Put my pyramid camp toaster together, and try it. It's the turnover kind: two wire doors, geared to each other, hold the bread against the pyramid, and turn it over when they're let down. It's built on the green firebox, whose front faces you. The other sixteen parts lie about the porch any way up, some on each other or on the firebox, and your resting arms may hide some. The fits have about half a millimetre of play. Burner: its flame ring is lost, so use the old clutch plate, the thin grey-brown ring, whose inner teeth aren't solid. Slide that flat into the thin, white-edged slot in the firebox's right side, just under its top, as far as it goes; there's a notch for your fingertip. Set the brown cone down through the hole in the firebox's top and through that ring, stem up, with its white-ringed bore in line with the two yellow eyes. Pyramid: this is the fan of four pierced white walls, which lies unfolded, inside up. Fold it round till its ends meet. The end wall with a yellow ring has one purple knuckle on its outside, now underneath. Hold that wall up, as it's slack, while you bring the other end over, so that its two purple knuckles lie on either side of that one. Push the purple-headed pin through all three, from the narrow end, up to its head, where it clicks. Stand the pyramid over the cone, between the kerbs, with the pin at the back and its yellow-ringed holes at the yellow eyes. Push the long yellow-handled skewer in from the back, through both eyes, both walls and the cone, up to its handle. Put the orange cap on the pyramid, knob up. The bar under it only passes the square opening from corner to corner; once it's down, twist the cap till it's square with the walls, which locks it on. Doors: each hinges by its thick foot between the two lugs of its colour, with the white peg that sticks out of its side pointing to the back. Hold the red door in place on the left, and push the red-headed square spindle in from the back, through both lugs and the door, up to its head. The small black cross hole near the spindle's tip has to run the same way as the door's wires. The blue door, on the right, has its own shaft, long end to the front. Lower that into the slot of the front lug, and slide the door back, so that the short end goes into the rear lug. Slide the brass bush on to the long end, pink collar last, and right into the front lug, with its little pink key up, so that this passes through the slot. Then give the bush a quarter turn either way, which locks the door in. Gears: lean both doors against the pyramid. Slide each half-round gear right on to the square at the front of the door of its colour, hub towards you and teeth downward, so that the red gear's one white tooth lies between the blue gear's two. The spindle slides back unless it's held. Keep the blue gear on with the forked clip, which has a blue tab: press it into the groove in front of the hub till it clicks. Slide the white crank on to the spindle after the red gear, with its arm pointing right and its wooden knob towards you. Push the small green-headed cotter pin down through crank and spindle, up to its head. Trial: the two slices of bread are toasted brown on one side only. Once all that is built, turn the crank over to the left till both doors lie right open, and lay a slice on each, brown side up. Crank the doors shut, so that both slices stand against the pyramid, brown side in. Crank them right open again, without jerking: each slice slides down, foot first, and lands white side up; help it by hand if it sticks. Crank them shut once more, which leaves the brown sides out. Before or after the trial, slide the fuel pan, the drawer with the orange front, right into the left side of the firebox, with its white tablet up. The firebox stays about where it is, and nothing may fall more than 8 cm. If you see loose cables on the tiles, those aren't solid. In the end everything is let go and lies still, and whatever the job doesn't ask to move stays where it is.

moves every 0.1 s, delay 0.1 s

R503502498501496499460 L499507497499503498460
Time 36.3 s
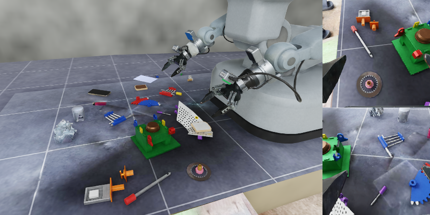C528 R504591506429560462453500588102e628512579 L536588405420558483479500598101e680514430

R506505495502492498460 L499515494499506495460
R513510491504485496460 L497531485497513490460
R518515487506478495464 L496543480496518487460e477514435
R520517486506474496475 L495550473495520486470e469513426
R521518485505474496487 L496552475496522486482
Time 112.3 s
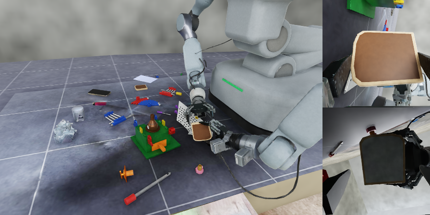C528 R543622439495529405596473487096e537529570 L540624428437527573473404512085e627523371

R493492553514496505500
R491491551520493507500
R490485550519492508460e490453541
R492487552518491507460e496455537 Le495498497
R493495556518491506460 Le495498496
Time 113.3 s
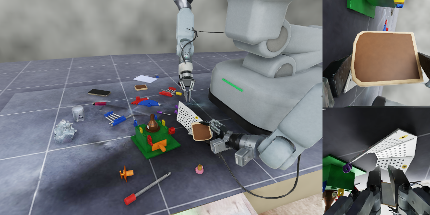C528 R534626496505579439600498506000e533497598 L540624428437527573473404512085e626523371

R494533534511494502500
R496534522509495502500
R497524510506497501500
R498516508504499500500e488504490
R498508505e488499492 L503502497495500502490
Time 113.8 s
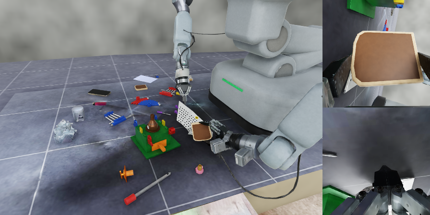C528 R532639506507586450599500513000e531499596 L540624428437527573473404512085e627521370

R499503503 L506504493491499505490
R499501502 L513504488484499509490
R498501501 L517504484478499511490
R498500501 L520501481475500512490
Re491496495 L520498483474501512490
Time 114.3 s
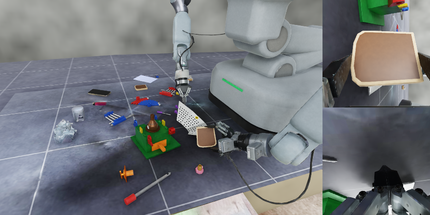C528 R532640506507587450599500514000e528499594 L546627419431539561488411544085e634515366

Re489496494 L519497483473502511490
L519497484473502510490
L519498484473503508490
L522500485473503507490
L521504483472504506490
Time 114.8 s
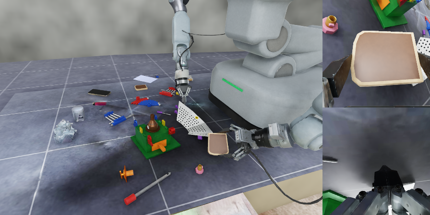C528 R532640506507587451599500513000e526497593 L555627407425553539504445584085e641504361

Re492497495 L522510485473505504490
Re491497494 L520516484474505503490e513500506
L520521483474505503490e514507511
L515527484478503502490
L513532486483503500490
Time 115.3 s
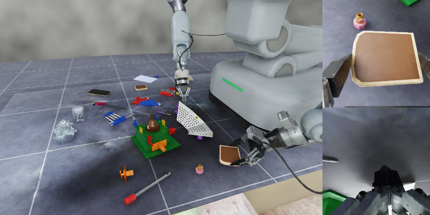C528 R532640506507587451599500513000e523497592 L564636399424562518515491598085e645503363

L508527492490502499490
L504520496496500499490
Re493498495 L500513498e506512512
Re492497494 L500511499e507511512
L501508497
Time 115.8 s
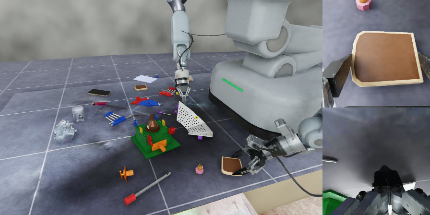C528 R532639506507587450599500513000e522496591 L566645397425564514517499599085e646510368

L501506498
L501503500
hold
hold
hold
L500500500500500500514
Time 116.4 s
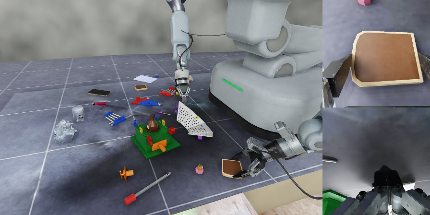C528 R532640506507587451599500513000e522496590 L566647397425564513517499599085e647511369

L500500500500500500510
L500500500500500500508
hold
hold
hold
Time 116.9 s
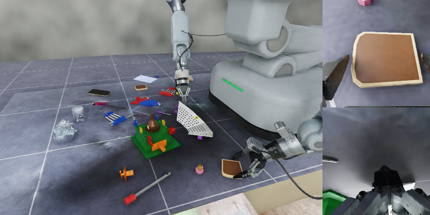C528 R532640506507587451599500513000e522496590 L566647397425564513517499599094e647510369

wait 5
L506495499
L512490498
L515486498501500500500
L515484499
L506472512511501498500
L497461526520501495500e504468484
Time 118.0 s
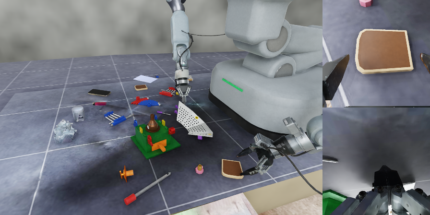C528 R532640506507587451599500513000e522496590 L573639398426565518517492598094e648504366

L487462534524502494460e502475487
L484469539527501493460
L483481537526502491460
L482490534525503490460
L481498534525502489466
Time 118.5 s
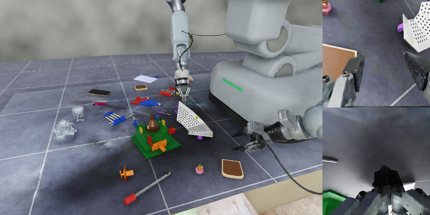C528 R532640506507587451599500513000e522496590 L567627417437559551515445582041e646500362

L482505532523502488479
L484513529521503487492
L485520527520503487500
L488522519514502489500
L491521513510502491500
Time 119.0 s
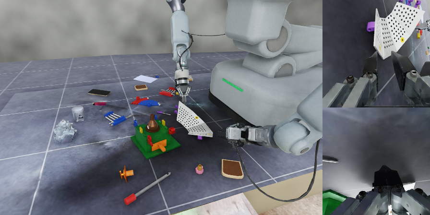C528 R532640506507587451599500513000e522496590 L560632434452547574503416555020e638515368

L496515506506501494500
L497511503503501496500e493513510
L500505500
L496501499
hold
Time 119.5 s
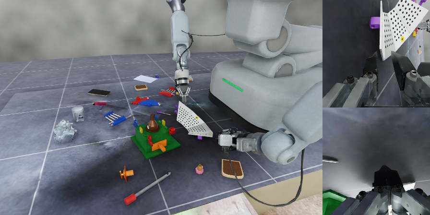C528 R532640506507587451599500513000e522496590 L558636436456545578499413549020e633523373

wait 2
L499505506
L498509511
L498509513
L498508509
L498506506
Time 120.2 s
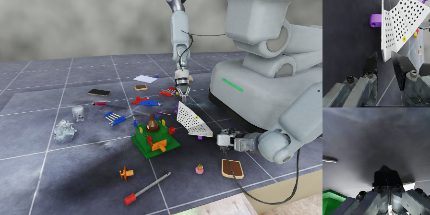C528 R532640506507587451599500513000e522496590 L558639441456545578498413549020e632525376

L497505506
L497504506
L497503504
L497503504
L497503504
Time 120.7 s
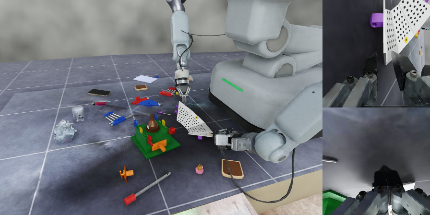C528 R532640506507587451599500513000e522496590 L556641443456545578498413549020e631527377

L498502505
L499502502499500500481
L499501500499500500481
L500500501500500500490
L501504498
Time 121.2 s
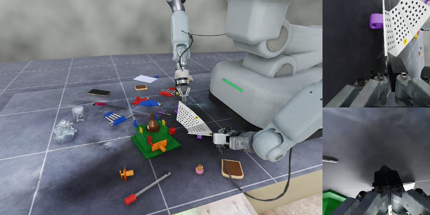C528 R532640506507587451599500513000e522496590 L555641445456544578499413548004e631527378

L501504497
L501504497
L502504497
L502504497
L501504497
L501504498
L501504497
L501504497
L501504497
L502504497
L500500499496501500498
L499495501494501500498
L497492503486504500498
L495490503480508501498
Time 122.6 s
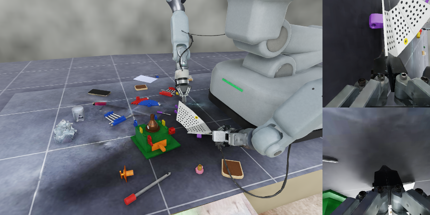C528 R532640506507587451599500513000e522496590 L555639446458551575499418557003e633524375

L493489504479511502498
L493489504480511503498
L493490505480512504498
L493490507481513504499
L493491508482514505499
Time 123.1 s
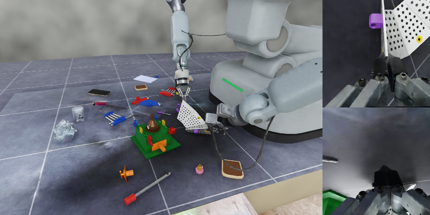C528 R532640506507587451599500513000e522496590 L551635447468575558517444581003e633518369

L493492509482514506499
L494493510483514507499
L494494511484514507499
L495494511485514508499
L496495511485515509499
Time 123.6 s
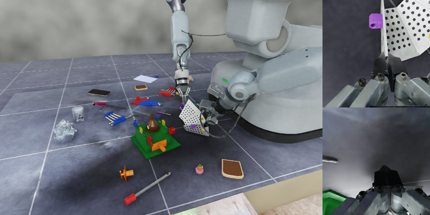C528 R532640506507587451599500513000e522496590 L548634449470587538543476587003e628520368

L497496511487516509499
L496496510489516508499
L494497506494515505499e475497492
L493497505498513502499e472493489
L493499499499509501499
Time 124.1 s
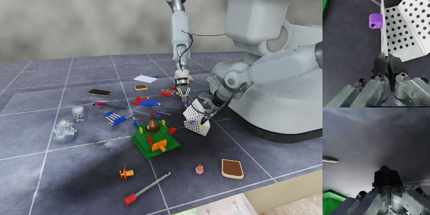C528 R532640506507587451599500513000e522496590 L546632453470590533566494575003e621521368

L495500497499506501499
L498500498500503500499
hold
hold
hold
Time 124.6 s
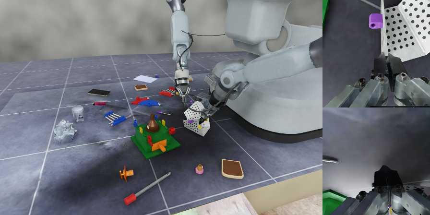C528 R532640506507587451599500513000e522496590 L545632453472590534570495571003e617520366

L500501499
hold
L500502500
L500502500
L500502500e491497497
L500500500
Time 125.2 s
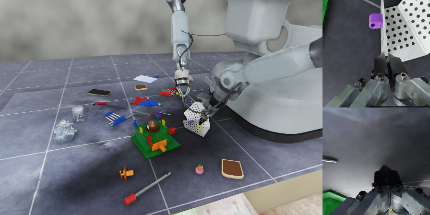C528 R532640506507587451599500513000e522496590 L545633453472590534570495572003e616519366

L500500500
hold
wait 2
R502507494500499501500
R503515487
R507517479
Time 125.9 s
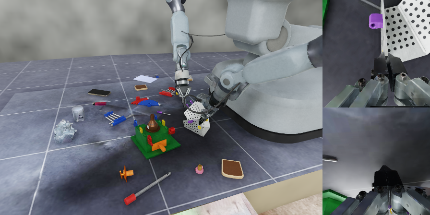C528 R533642503507586450599501514000e521499588 L544633453472590534570495571003e614519365

R508516475500499501500
R509506473
R509499477
R508495477
R511494473e493506487
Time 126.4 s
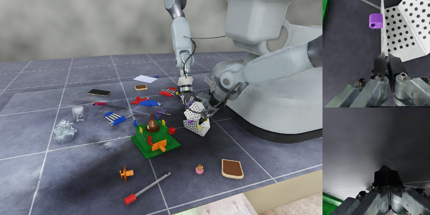C528 R536645492506587451599502515000e519506581 L545633453472590534570495571003e614519365

R512493475e493506487
R508494481
R502489483
R500482477
R496482473
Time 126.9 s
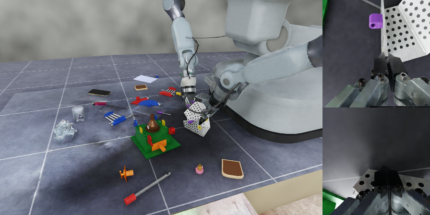C528 R539641483506587451599501515000e517507577 L545633453472590534570495571003e614519365

R495487475
R490487483
R485484487
R480482486
R478481483
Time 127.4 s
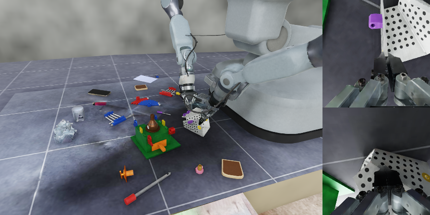C528 R534635475507587451599501515000e514506574 L544633452472590534570495572003e614519365

R488492484
R500505487
R505511491
R503511495
R500500503
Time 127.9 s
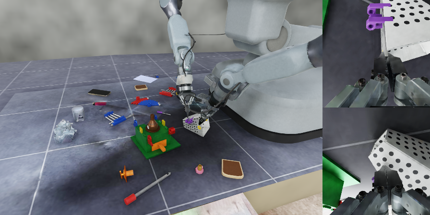C528 R532635469506586450599502516000e513506572 L544633453472590534570495571003e614519365

R499489508
R499485510
R500486507
R501491505
R502495504
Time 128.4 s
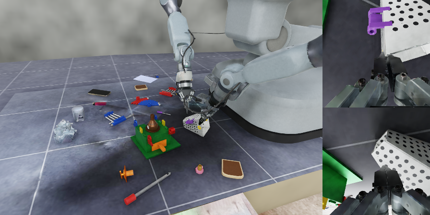C528 R532630472506586450599502515000e513504575 L544633453472590534570495571003e614519365

R501498502
hold
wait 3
R498499503502504497529
R495498506503508495529
R488496508505514491523
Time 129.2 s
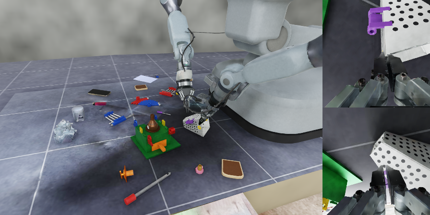C528 R531629474507587452600498510023e513502576 L544633453472590534570495571003e614519365

R486496512507519488507
R482495512507522487500
R481495514508524487500
R478496515509525488500
R478497515510525488500
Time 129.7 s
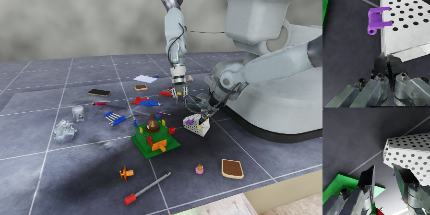C528 R524627481512592462592475468028e515501580 L544633453472590534570495571003e614519365

R478499516510525488500
R478499516510525489500
R478501517510526490500e496496498
R478501517511526490500e493495496
R476503518512525491500
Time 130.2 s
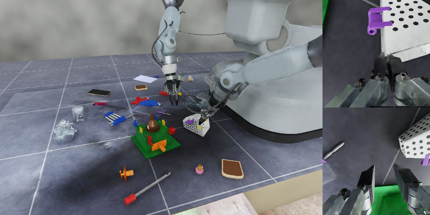C528 R515626489517595473560468426028e516501581 L544633453472590534570495571003e614519365

R477503516511526492500
R478505516511526493500
R479507516512526493500e492500490
R479510516513526493500e491502487
R477512518513525494500
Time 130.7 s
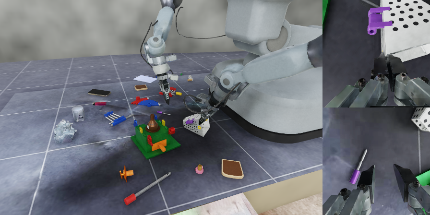C528 R506628497522596484514481403028e514502577 L544633453472590534570495571003e614519365

R480515517512524495500
R481517516511523496500
R486516513509518497500
R488514511508514498500
R493509507505510498500
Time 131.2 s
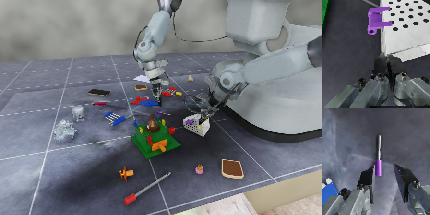C528 R499635503524597493478499402028e512505572 L544633453472590534570495571003e614519365

R495506504503506499500
R497503504502503500500
hold
hold
hold
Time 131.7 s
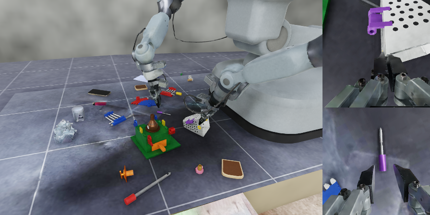C528 R498636504525597494474501404028e512507570 L544633453472590534570495571003e614519365

R501510501
R501516501500501499500
R502518502
R501515504
R501509503
R501507501
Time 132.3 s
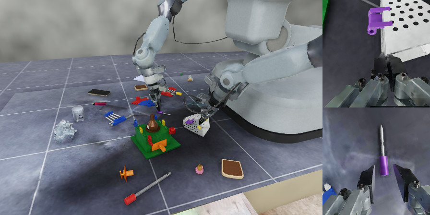C528 R498643505525597494472502404028e512510567 L544633453472590534570495571003e614519365

R501508500
R503509500
R502506501
R502506500
R502507500
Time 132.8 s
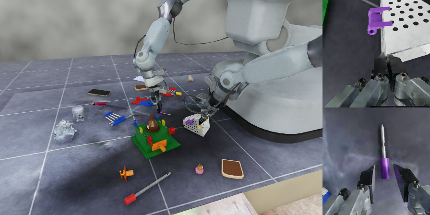C528 R498646504525597494472501404028e513511566 L544633453472590534570495571003e614519365

R503506501
R501504501500500500472
R500502500500500500472
R501501500500500500482
R501501500500500500489
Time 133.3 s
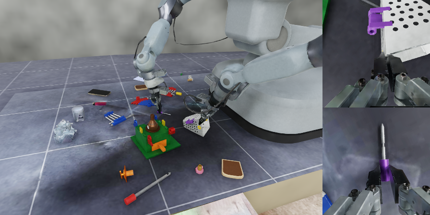C528 R499647504525597494472501404012e513512566 L544633453472590534570495571003e614519365

R501501500500500500489
R501501500500500500489
R501500500
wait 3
R500494501
R500487501
R501478497499501498490
R502471491498503497490
R510466476494510491490
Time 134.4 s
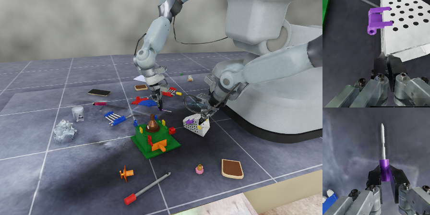C528 R501640504528596493470502405012e513510568 L544633453472590534570495571003e614519365

R520464463491516484490
R523476459490518481490
R525490460491519479490
R524508465493517479490
R521519468495515480490
